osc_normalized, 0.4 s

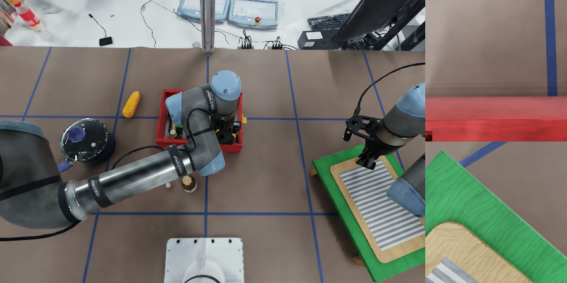R 367 -524 155, -13 -22 -97, 86 -51 0, 20. L 497 -60 67, 0 0 -100, 5 100 0, 52. Camera 188 -20 788, 36 -1 -93, 0 -100 1

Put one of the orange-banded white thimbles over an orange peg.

[0.000, 0.000, 0.000, 0.000, 0.000, 0.000, 1.00, 0.005, -0.007, 0.150, 0.000, 0.000, 0.000, -0.20]
